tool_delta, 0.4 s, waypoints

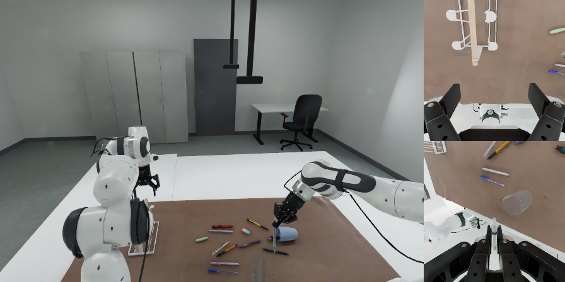R 285 700 781, -60 77 -22, 78 62 5, 10. L -324 639 903, 5 99 -15, 99 -3 13, 88. Camera 976, 0 36 93, 100 0 0

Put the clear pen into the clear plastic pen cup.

R476473498501492440490
